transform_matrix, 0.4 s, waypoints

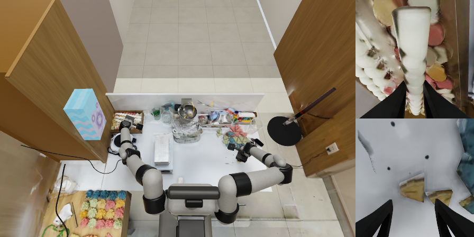R 332 -371 57, 0 1 -100, 89 -46 -1, 50. L 586 448 67, 38 24 -90, -90 32 -29, 20. Camera -111 47 1346, 50 2 -86, 1 -100 -1
right matrix: 0.455 0.890 -0.005 0.332 0.890 -0.455 0.006 -0.371 0.003 -0.007 -1.000 0.057; gripper: 0.050
left matrix: -0.215 -0.902 0.375 0.586 -0.918 0.318 0.238 0.448 -0.334 -0.293 -0.896 0.067; gripper: 0.020

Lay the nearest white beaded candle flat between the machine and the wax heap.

right matrix: 0.455 0.890 -0.005 0.332 0.890 -0.455 0.006 -0.371 0.003 -0.008 -1.000 0.057
left matrix: -0.220 -0.906 0.361 0.583 -0.915 0.320 0.246 0.449 -0.338 -0.276 -0.900 0.067; gripper: 0.013
